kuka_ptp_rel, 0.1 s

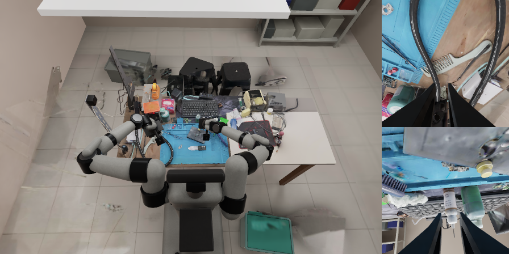R joints -44 37 -65 -93 -90 -14 -42, 540 -87 61, 63 7 -77, -2 100 8, 21. L joints -57 71 -64 -114 -31 -24 -67, 392 223 161, 8 4 -100, -47 88 0, 15. Camera -186 15 1228, 51 -1 -86, -1 -100 0

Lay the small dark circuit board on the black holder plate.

R: PTP_REL {A1 -0.38, A2 -2.07, A3 1.75, A4 2.63, A5 5.61, A6 -3.32, A7 -3.32}
R: GRIP(21.7)
L: GRIP(16.8)
